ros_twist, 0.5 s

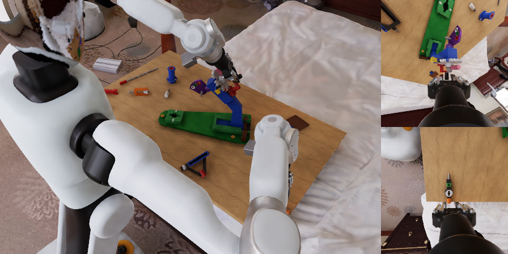R 395 -459 147, 13 -26 -96, 99 14 10, 34. L 589 -96 347, 65 -8 -76, 52 77 36, 31. Camera -198 -616 1003, 52 49 -70, 69 -72 0

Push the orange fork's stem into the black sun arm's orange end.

right_twist: {linear: {x: 0.002, y: -0.008, z: -0.036}, angular: {x: 0.00, y: 0.00, z: 0.00}}
right_gripper: {position: 0.034}
left_twist: {linear: {x: 0.000, y: 0.000, z: 0.000}, angular: {x: 0.00, y: 0.00, z: 0.00}}
left_gripper: {position: 0.032}
